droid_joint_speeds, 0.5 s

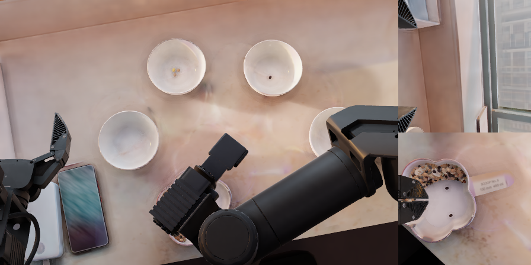R joints -65 -10 104 -115 -157 -70 -78, 263 56 61, -1 0 -100, -77 -64 1, 4. L joints 22 23 13 -136 26 39 -3, 474 296 211, 94 -14 -31, -15 -99 -1, 108. Camera 208 54 998, 22 -4 -98, -18 -98 0

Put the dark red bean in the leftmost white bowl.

[-0.11, 0.01, 0.00, -0.08, -0.12, -0.07, 0.02, 0.99, 0.00, 0.00, 0.00, 0.00, 0.00, 0.00, 0.00, 0.00]
